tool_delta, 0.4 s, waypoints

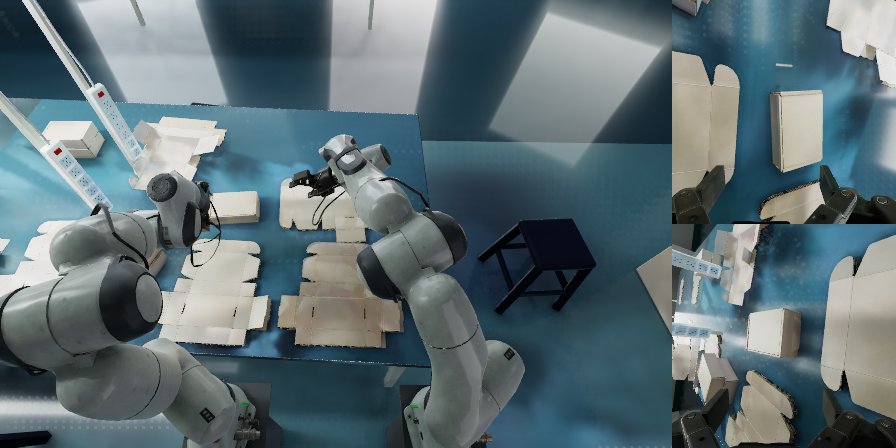R -118 976 806, -77 63 11, 64 75 15, 87. L -397 942 698, -3 87 49, -6 -49 87, 87. Camera 1170, 1 83 56, 100 -1 0

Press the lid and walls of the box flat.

R500500500500500500501 L501504500499500500501
